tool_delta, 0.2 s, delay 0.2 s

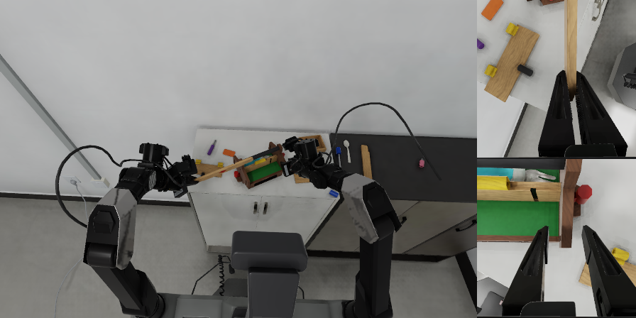R 179 828 550, -30 69 66, 90 -2 43, 32. L -143 775 439, 61 70 36, 33 19 -93, 7. Camera 927, 0 83 56, 100 0 0

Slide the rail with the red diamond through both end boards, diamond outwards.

R496501528500498501499 L452534505494483487493
